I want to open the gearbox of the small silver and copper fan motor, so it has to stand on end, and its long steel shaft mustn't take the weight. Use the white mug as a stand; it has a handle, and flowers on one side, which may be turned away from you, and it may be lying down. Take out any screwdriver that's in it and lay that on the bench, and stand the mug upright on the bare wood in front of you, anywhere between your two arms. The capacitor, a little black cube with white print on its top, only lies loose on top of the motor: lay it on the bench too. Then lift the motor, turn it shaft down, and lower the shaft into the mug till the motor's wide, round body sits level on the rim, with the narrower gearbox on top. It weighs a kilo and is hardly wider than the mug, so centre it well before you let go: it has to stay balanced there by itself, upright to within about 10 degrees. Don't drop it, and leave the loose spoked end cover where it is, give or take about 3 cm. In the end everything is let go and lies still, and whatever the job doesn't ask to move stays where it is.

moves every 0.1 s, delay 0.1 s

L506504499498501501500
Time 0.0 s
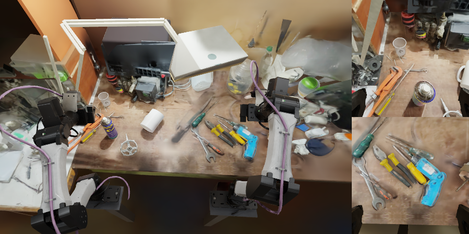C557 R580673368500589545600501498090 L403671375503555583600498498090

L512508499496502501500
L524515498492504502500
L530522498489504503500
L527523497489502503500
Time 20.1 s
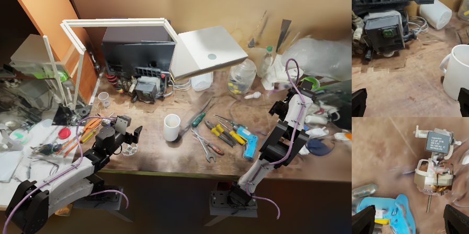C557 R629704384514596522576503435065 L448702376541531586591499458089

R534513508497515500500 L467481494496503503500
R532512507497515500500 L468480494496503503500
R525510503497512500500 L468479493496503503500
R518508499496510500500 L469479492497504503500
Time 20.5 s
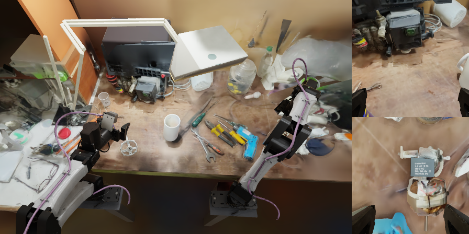C557 R639709389517597519567503426065 L434697376536535587593500462089

R513506497496508501500 L470478491498504502500
R510502497497506500500 L471477491498505502500
R507502495498505500500 L473475491498505502500
R504501493497504500500 L474474492499506501500
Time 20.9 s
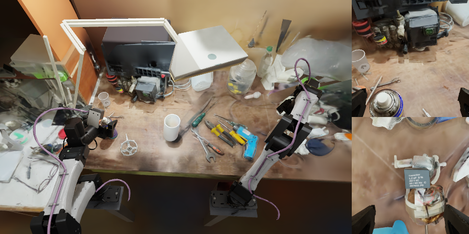C557 R643711390518597517563502422065 L420691377531538587594501466089

R504501494498503500500 L479478492499506501500
R504501494498502500500 L484483491499506501500
R504501495498502500500 L490483491500506501500
R503501495 L493483492500505501500
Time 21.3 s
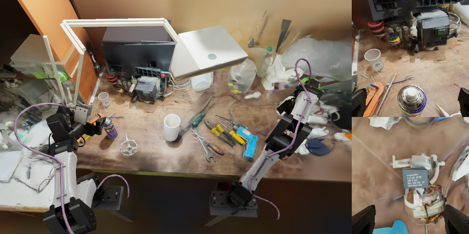C557 R643711389518597516562502421065 L410687377530540587594501467089

R502500497 L495483494501504501500
L497484494501504500500
L497486495501503500500
L497486495
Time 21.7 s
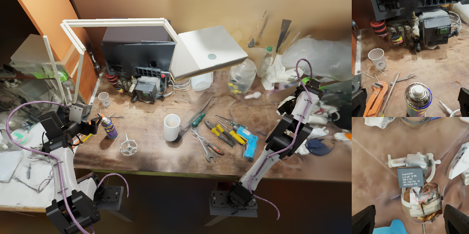C557 R644711388518597515561501421065 L406685376531541586594501466089

L497485495
L496484495
L497485495
L500487496
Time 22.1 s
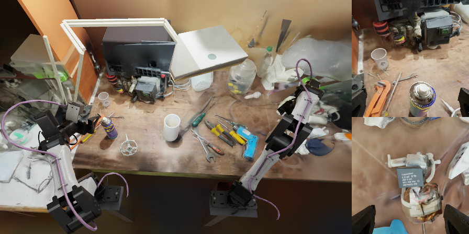C557 R644711388518597514561500421065 L404683376531541586594501466089

L503488496
L503489496
L503488496
L503488496
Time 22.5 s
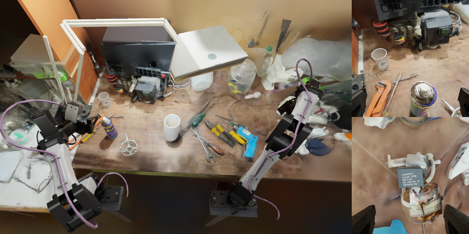C557 R644711388518597515561500421065 L403683376532541585594501465089

L502488496
L502490497
L502494497
L502497498
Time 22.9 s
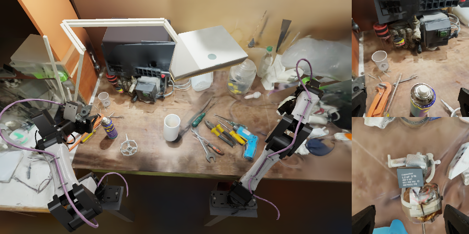C557 R644711388518597515561500421065 L403681376533540585593501464089

L501498498
hold
hold
hold
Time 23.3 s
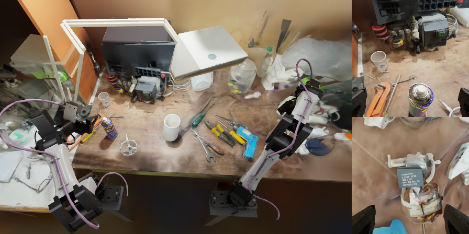C557 R644711388518597514561500421065 L404680375533540585593501463089

hold
R502506502500499500500
R504512503500498500500
R508525506500495500500
R511537509500493500500
R507533507500494500500
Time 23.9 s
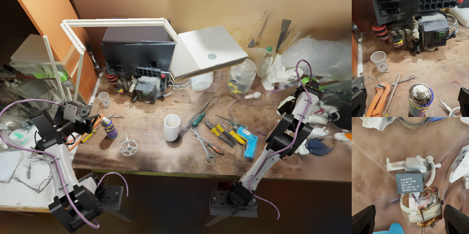C557 R645714389519597515561500421065 L404680375533540585593501463089

R506532507500494501500
R505527508501494500500
R504518508502495500500
R502517505502496500500
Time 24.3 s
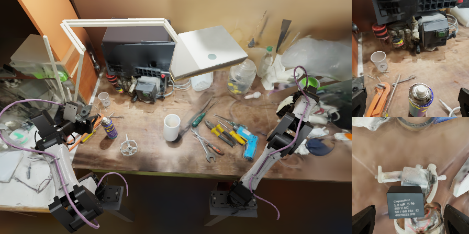C557 R648723390518597514564499424065 L404680375533540585593501463089

R500515504501497501500
R499513503
R498511503
R497508502
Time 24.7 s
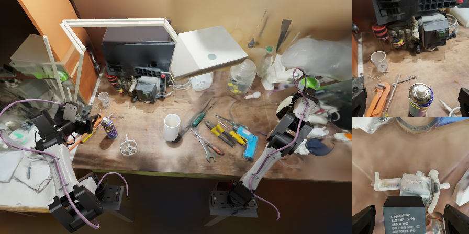C557 R649726391519597514565499424065 L404680375533540585593501463089

R497507501
R496507500
R496507500
R496507500
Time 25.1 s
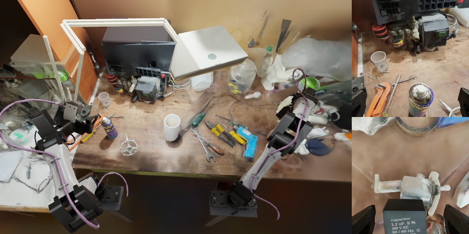C557 R649726391519597515566499424065 L404680375533540585593501463089

R496505500
R498502501501499501461
R499501500501500500461
R499500500500500500478
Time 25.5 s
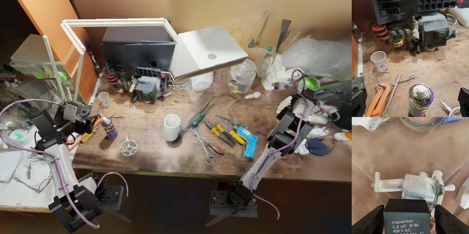C557 R649728391517597515566500425047 L404680375533540585593501463089

R500500500500500500491
R500500500500500500491
R500499500500500500491
R500492500
R500485500
R500477500
R500470500
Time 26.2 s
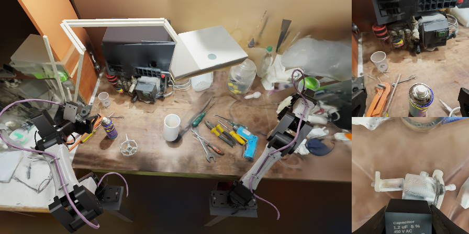C557 R648727391517597515567500425035 L404680375533540585593501463089

R500475500
R499484498
R498491497
R499491498
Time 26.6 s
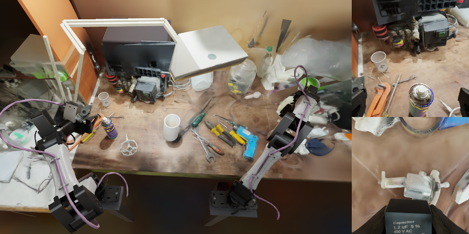C557 R649723392517597516567500425035 L404680375533540585593501463089

R500491499
R500492500
R500495500
R500496500
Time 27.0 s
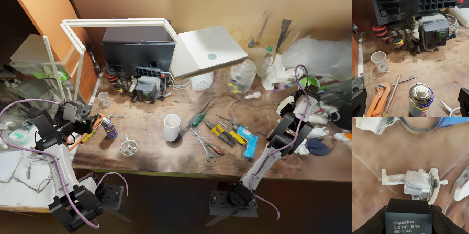C557 R648721391517597515567500425035 L404680375533540585593501463089

R501497501
R501497501
hold
hold
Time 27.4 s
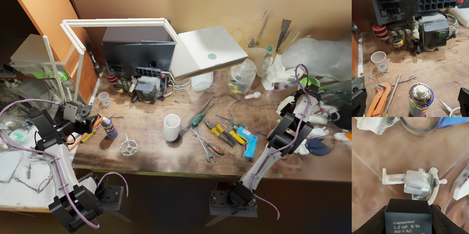C557 R648721391517597515567500425035 L404680375533540585593501463089

hold
R497495504
R494490507
R484483516
R476480523
R465489529
R461501530497501502490
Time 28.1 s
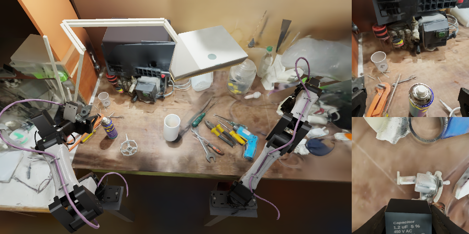C557 R646712397519596520568502426035 L404680375533540585593501463089

R472513515494503503490
R478524512494504502490
R480530514495504501490
R486527512496504500490
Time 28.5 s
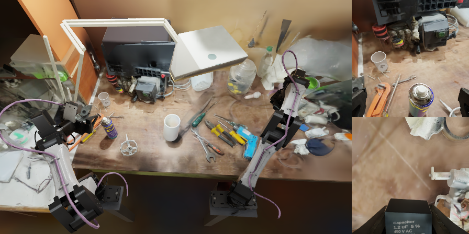C557 R635712406516597519569503427035 L404680375533540585593501463089

R486537513497503500490
R485545514497502500490
R489546512498503499490
R492547513499503498490
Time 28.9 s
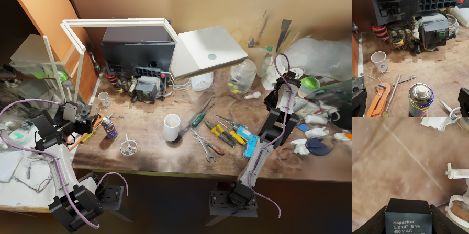C557 R630720409515597516568502427035 L404680375533540585593501463089

R495548513500502498490
R497546512500502498490
R498544509500502498490
R499539507500502498490
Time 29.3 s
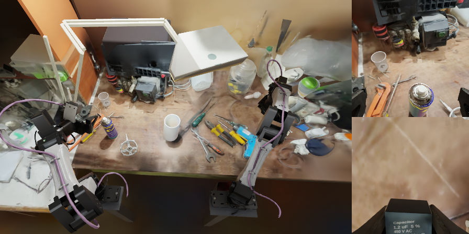C557 R628731411515598516567502426035 L404680375533540585593501463089

R499534506500502497490
R500529505
R499527504
R498525502
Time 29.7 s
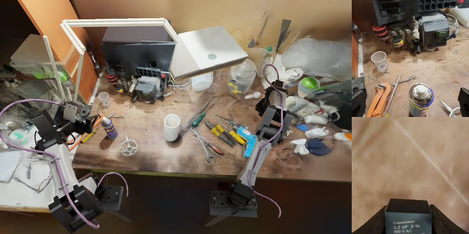C557 R628738413516597517567502426035 L404680375533540585593501463089

R498524501
R498525499
R498525499
R498523498497501499490
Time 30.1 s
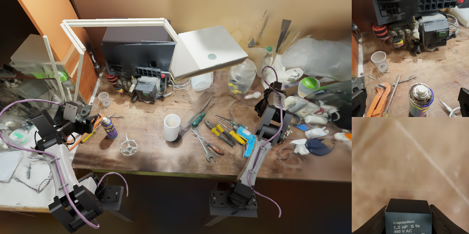C557 R628741413517597518567502426035 L404680375533540585593501463089

R498521498497501499490
R498519497497501499490
R498517497
R498517497497501499490
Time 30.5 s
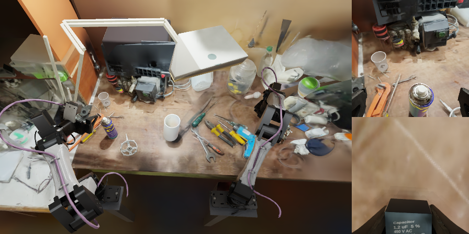C557 R628743414517597518567503426035 L404680375533540585593501463089

R497517497497501499490
R497517496497501499490
R497517496497501499524
R497515496497501500524
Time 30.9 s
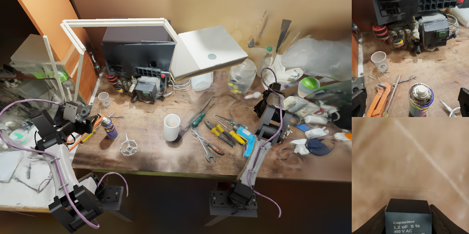C557 R628744413517597518567502425038 L404680375533540585593501463089

R499509499498500500517
R500502500
hold
R501497501
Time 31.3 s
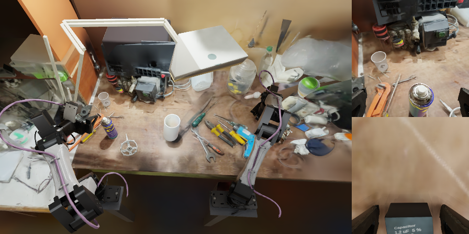C557 R627748412517597515566500425058 L404680375533540585593501463089

R501497501
R501497501
R501497501
R500497501
R501497501
R501497501
R500497501
R500497501
R500497501
R500498501
R500498500
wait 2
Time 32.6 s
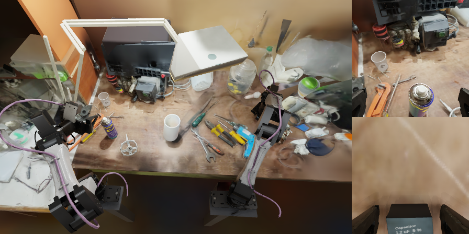C557 R627747413517597515566500425058 L404680375533540585593501463089

R499494499
R498489499
R498474498
R498461497
R500445495500498500500
R501433493500497499500
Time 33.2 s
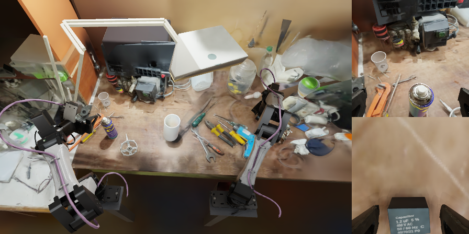C557 R627743412516598514566499425058 L404680375533540585593501463089

R506427488499494499500
R508429481496491500500
R515446468493488501532
R521463458490487502532
